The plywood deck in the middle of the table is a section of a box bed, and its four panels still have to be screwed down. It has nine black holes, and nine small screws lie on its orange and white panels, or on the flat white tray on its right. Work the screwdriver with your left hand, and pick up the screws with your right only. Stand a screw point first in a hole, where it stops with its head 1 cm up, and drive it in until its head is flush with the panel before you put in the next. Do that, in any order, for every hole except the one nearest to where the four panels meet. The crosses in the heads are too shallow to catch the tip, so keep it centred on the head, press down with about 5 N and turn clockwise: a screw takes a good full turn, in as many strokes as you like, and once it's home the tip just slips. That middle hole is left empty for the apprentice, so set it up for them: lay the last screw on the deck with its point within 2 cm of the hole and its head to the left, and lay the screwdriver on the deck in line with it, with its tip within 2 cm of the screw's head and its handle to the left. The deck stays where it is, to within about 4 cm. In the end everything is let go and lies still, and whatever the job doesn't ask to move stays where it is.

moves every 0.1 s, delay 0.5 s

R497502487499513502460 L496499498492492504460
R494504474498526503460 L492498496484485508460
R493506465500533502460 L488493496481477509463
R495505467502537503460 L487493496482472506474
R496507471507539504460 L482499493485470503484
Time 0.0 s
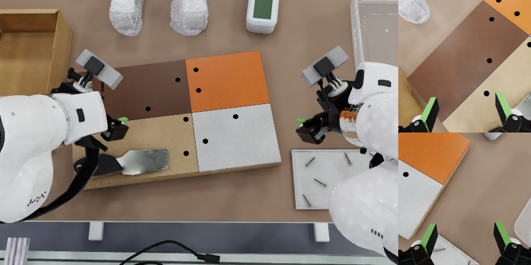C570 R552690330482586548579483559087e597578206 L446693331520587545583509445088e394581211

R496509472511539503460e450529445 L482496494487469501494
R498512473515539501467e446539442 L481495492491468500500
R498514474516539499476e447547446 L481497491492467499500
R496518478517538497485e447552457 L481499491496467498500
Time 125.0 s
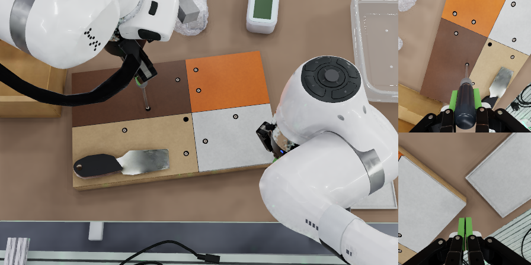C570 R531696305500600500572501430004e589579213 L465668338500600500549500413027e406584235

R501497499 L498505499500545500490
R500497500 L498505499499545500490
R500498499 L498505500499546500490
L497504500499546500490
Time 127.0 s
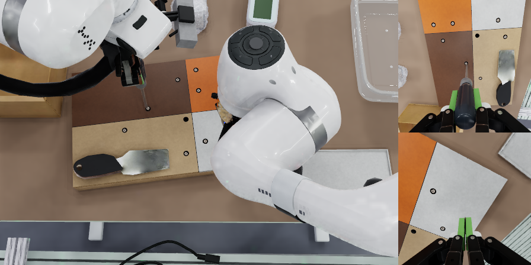C570 R513695314501600500556500417004e584582230 L465666337500600499524499403027e405584233

L499500501500454500490
L499500500500454500490
L500500499500474501490
L500500500500495501490
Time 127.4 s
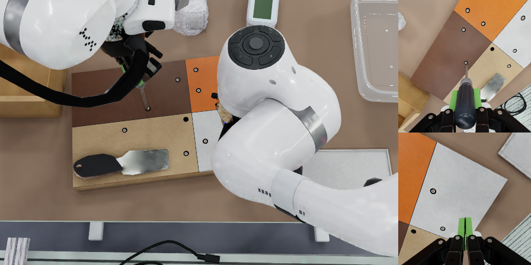C570 R513695314501600500556500417004e584582230 L465666337501600500581499442027e405584233

hold
hold
hold
hold
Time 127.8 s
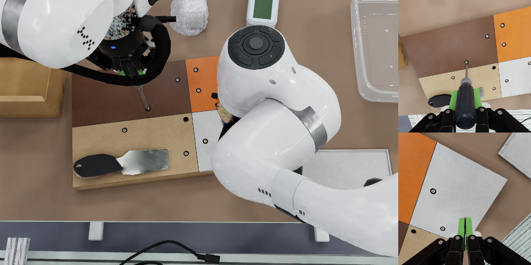C570 R513695314501600500556500417004e584582230 L465666337501600500600499502027e405584233

hold
hold
hold
hold
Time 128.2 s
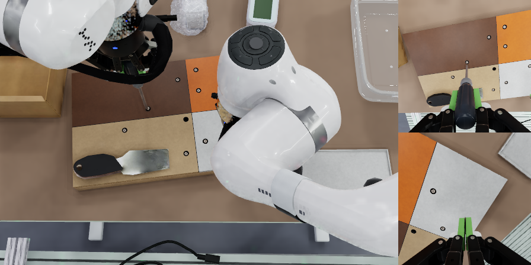C570 R513695314501600500556500417004e584582230 L465666337500600500600500504027e405584233

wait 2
L500503502
L500505504
L500506504
L500505502
L500504500
L499504500
L500505500500520500490
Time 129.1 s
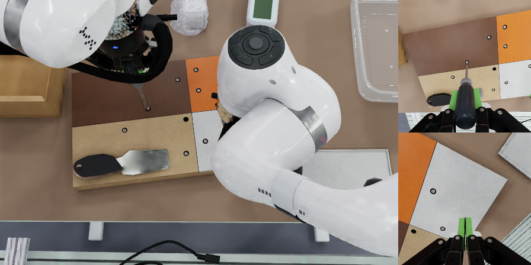C570 R513695314501600500556500417004e584582230 L465667337500600500600500504027e406584234

L500505500500540500490
L500505500500546500490
L500505500500546500490
L500505500500546499490
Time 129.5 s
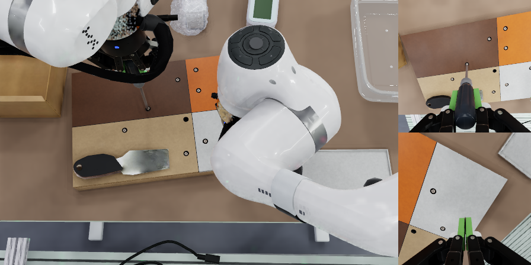C570 R513695314501600500556500417004e584582230 L465668338500600500600500504027e406584235

L500505499500546499490
L500505499500546499490
L500505499500546500490
L499505499500545500490
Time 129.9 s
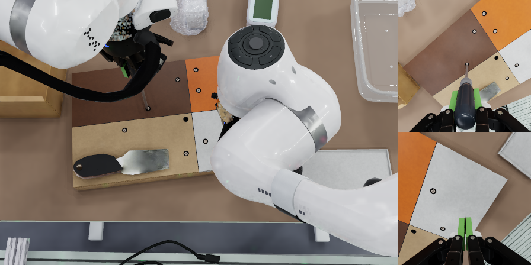C570 R513695314501600500556500417004e584582230 L465669338500600500586500449027e406584235

L499505499500545500490
L498504499500546500490
L498504499500546500490
L498504498500546500490
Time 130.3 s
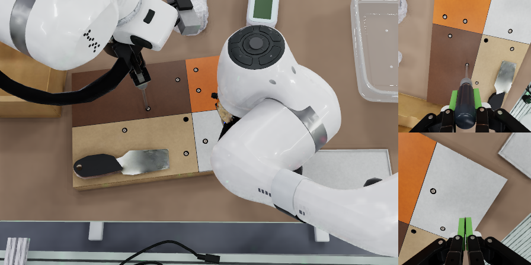C570 R513695314501600500556500417004e584582230 L465669338500600499532499405027e406584235

L498504498500546500490
L499503498500546500490
L499503499500546500490
L499497500500525500490
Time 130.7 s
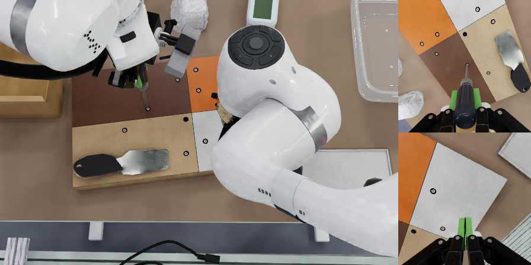C570 R513695314501600500556500417004e584582230 L465669338499600500463499407027e406584234

L500491500500505499490
L497489502498495497490
L492491502496491494490
L486494505495487490490
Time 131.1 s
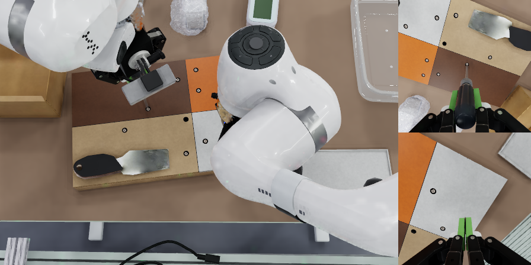C570 R513695314501600500556500417004e584582230 L465669338499600500411499454027e406584234

L487494504494484488490
L488494501494483488490
L488496499494484488490
L489499497494484488490
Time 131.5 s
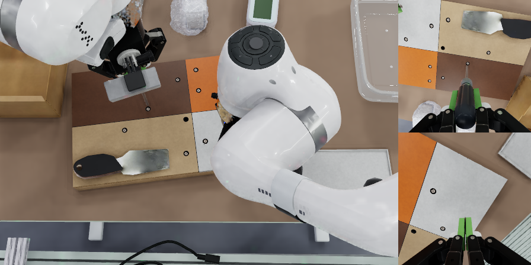C570 R513695314501600500556500417004e584582230 L464666338502600498408501462027e405584234

L488501496494483488490
L490503494494483488490
L491504493494483488490
L491507491494483488490
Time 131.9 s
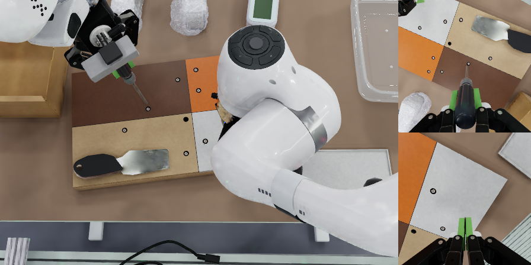C570 R513695314501600500556500417004e584582230 L459664340519598491420511441027e402583234

L491508490494483488490
L492510488494483487490
L492511488494483488490
L493514487494483488490
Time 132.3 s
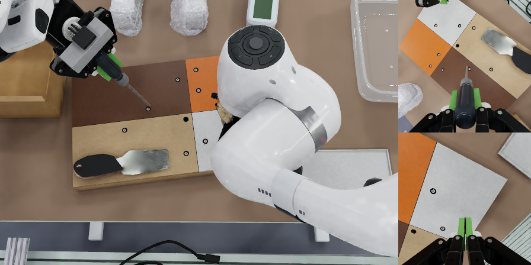C570 R513695314501600500556500417004e584582230 L454664339539592489440516422027e399582230

L494515486494483488490
R487500506500503500495 L494517486495483488490
R474501512500506500495 L493517486495483488490
R458503520500510500495 L494519485494483488490
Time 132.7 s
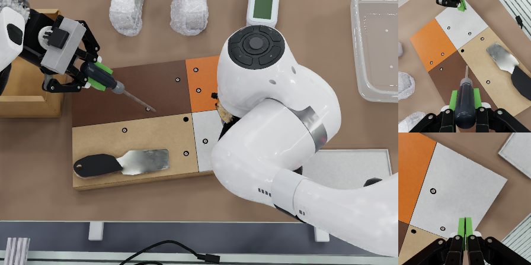C570 R513695314501600500556500417004e584582230 L450668335557582492464515408027e396581225

R452504524500513500495 L494520484494483488490
R449505525500516499495 L495518487496486491490
R450507524500518499495 L496515489497489493490
R461512520501518499495 L498507495498494496490
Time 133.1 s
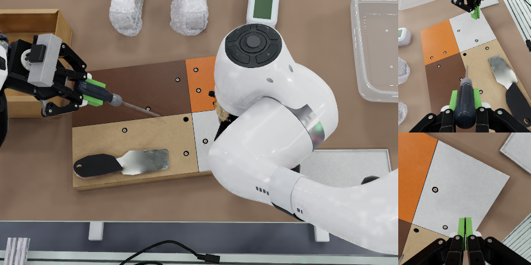C570 R510694315500600500554500416004e583584233 L447674330571570500490510401027e394581219

R472514515501517499495 L499502499
R488508508501509499495
R496501503
R502497501 L500501498
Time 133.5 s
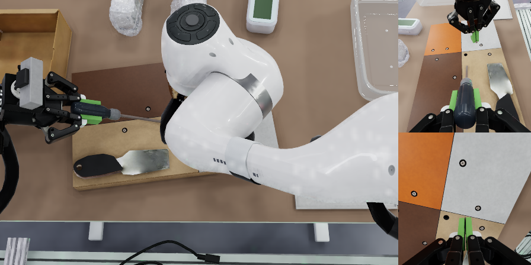C570 R490697324499600499534500406004e576592248 L445682325580559511513501401027e392581214

R502498501 L500501498
hold
hold
hold
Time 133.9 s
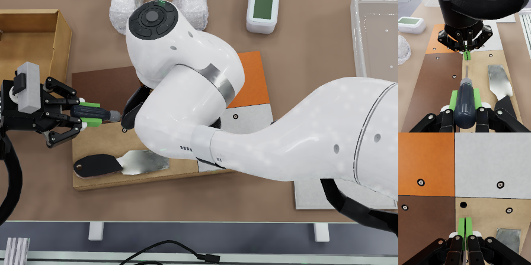C570 R480702329500600500517500401004e569601256 L445683324581557513516500401027e392581213

hold
hold
hold
hold
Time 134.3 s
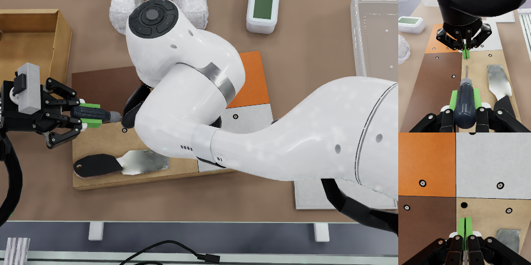C570 R480701329501600500517500401004e569601256 L445683324581557513517499401027e392581213

R499503500 L500503500
R499506500 L500506501
R499505501 L494516500
R499502501 L488523499
L484530498
L486529498
L490528499
L492527499
L495523500
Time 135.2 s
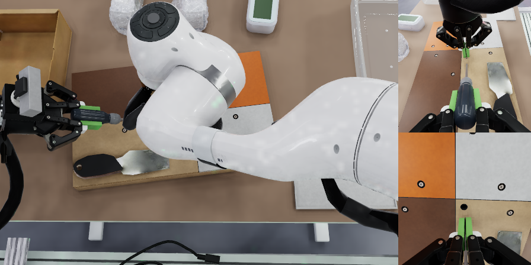C570 R480703329500600500517500401004e569601256 L443687323581558513517499401027e392581215

L496519500
L498509501
L499503501
L499499501500500500514
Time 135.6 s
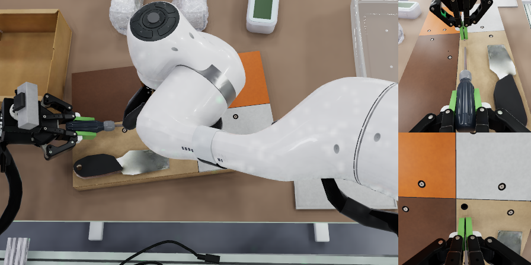C570 R480702329500600500517500401004e569601256 L438698323581558513517499401027e392581223

L500499501500500500506
L500498501500500500519
L500499500500500500511
L498488499500500500515
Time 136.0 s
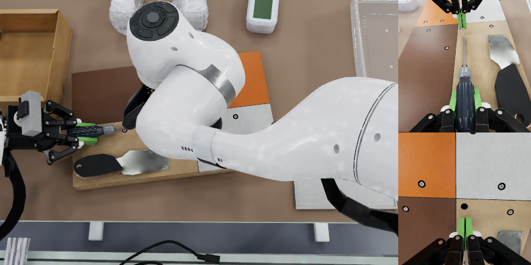C570 R480702329500600500517500401004e569601256 L436704322581557513517499401027e393582228

L497477499500500500505
L493471497500501500505
L490478496
L490486497
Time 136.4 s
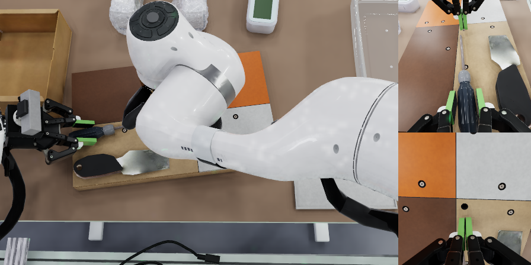C570 R480702329501600500517500401004e569601256 L436703323581557514517499401040e393582227

L493487498
L496491498
L495494498
L494496498
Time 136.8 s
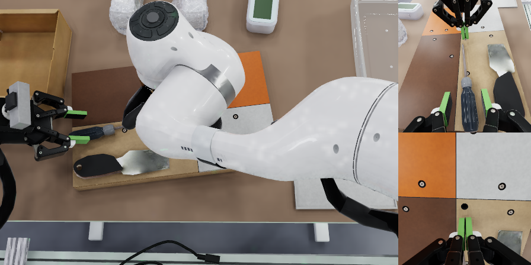C570 R480702329501600500517500401004e569601256 L435694322581557514517500401050e392581220

L494494498
L495493499
L495495499
L495496499
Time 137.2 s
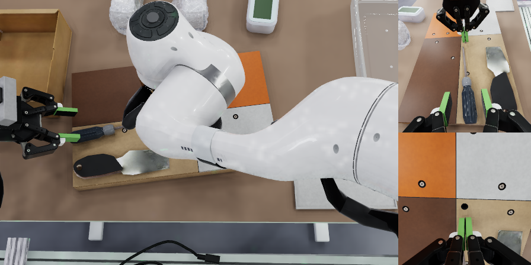C570 R480702329501600500517500401004e569601256 L432689322581557514517500401051e391581215

L496496499
L498498499
hold
hold
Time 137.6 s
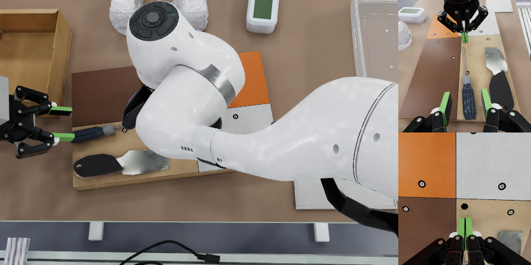C570 R480702329501600500517500401004e569601256 L430687321581557514517500401051e390581214

hold
hold
hold
hold
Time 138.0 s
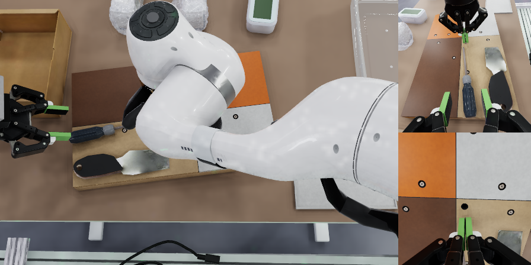C570 R480702329501600500517500401004e569601256 L429686321581557514517500401051e390581213

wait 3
R500505504
R499509508499499500495
R499510507
R499507503
hold
hold
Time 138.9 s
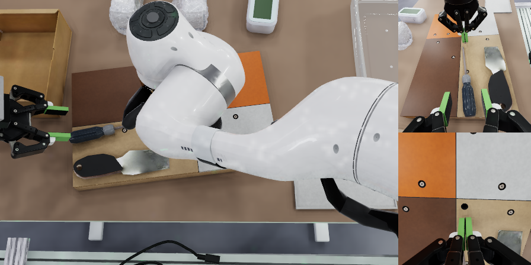C570 R480703329501600500517500401004e569601257 L429686321581557513517499401051e390581213

R502499501501500500514
R502498500501500500510
R501493499501500500510
R500489500
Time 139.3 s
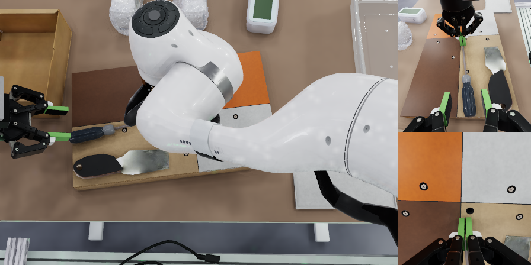C570 R480706331500600499518499402004e568603259 L429686321581557513517499401051e390581213

R503480500500500500535
R506473499499500500535
R517468499499500500533
R526468499499500500524
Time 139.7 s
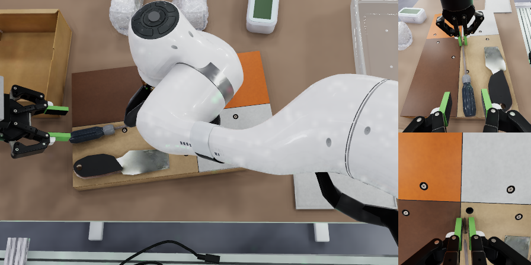C570 R480705331500600500518500402013e568603258 L429686321581557513517499401051e390581213

R523481499500499500516
R512493498500499500507
R504501497
R505499500
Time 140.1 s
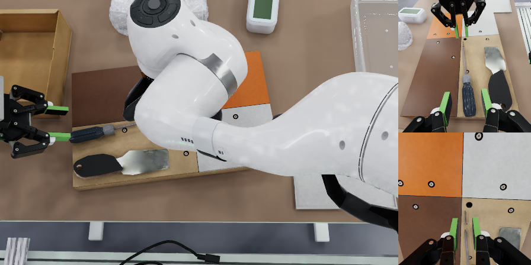C570 R482696332501600500518500402029e570600255 L429686321581557513517499401051e390581213

R507496500
R507496499
R505498498
R503499499
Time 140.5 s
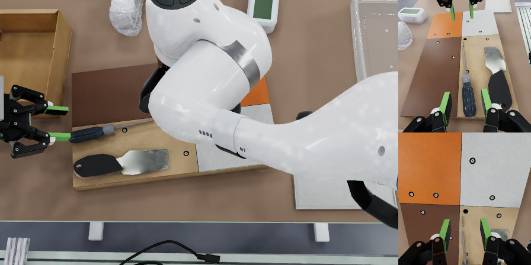C570 R490689331501600500518500402050e574594251 L429686321581557513517499401051e390581213

hold
hold
hold
hold
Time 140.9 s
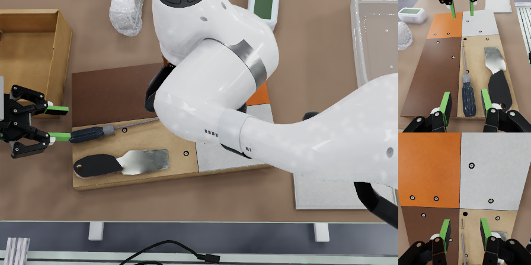C570 R492688331501600500518500402050e575593250 L429686321581557513517499401051e390581213

hold
hold
hold
hold
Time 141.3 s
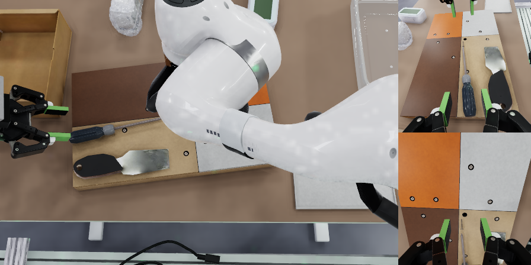C570 R493688331501600500518500402050e576593249 L429686321581557513517499401051e390581213

hold
hold
hold
hold
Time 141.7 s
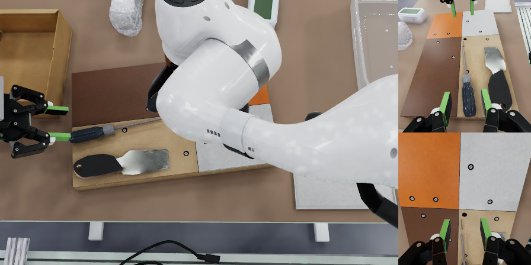C570 R493688331501600500518500402050e576593249 L429686321581557513517499401051e390581213

hold
hold
hold
hold
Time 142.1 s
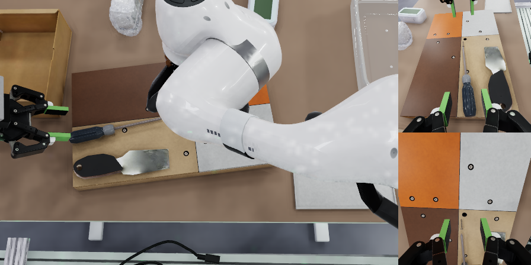C570 R493688331501600500518500402050e576593249 L429686321581557513517499401051e390581213

done
